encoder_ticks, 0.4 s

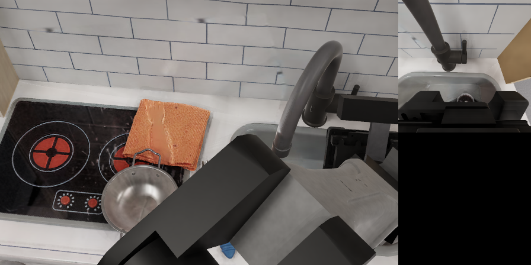R joints -46 133 87 -6 -32 -35, 415 -330 -27, 75 0 -67, 0 -100 0, 40. Camera 74 -158 586, 55 5 -83, 10 -100 0
1524,3561,3036,1977,1679,1651,40

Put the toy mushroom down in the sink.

1529,3568,3025,1979,1684,1654,61
